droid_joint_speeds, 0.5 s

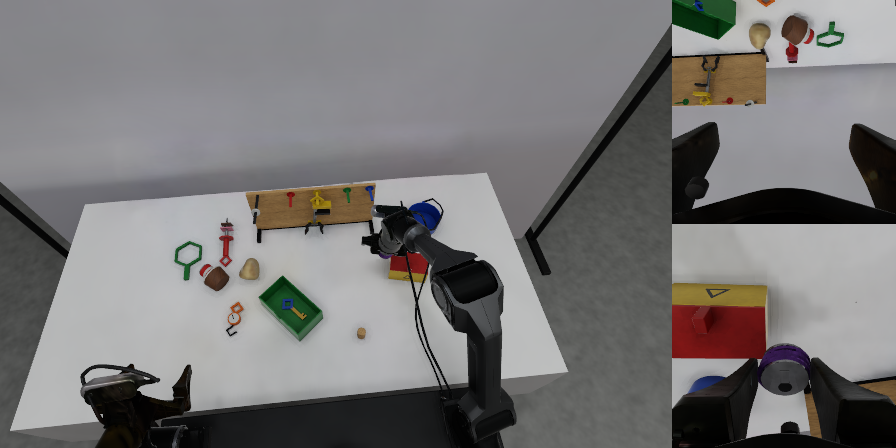R joints 10 122 -80 -5 40 28, 437 -192 114, 26 -1 -96, 17 98 4, 42. L joints -4 -2 -27 -1 63 4, 110 295 303, 86 -8 -50, 9 100 1, 99. Camera -89 -33 1042, 56 -3 -83, -8 -100 -2

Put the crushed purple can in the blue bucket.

[-0.43, 0.59, -1.05, 0.11, 0.42, 0.01, 0.69, 0.00, 0.00, 0.00, 0.00, 0.00, 0.00, 0.00]
